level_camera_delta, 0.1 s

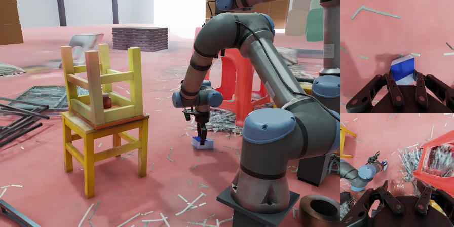R 260 217 1485, 0 100 -1, 51 1 86, 87. L 166 630 1333, 0 100 -1, -8 1 100, 57. Camera 664, 0 34 94, 100 -1 0

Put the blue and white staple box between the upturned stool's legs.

R500500500500500500501 L499461501500500500459
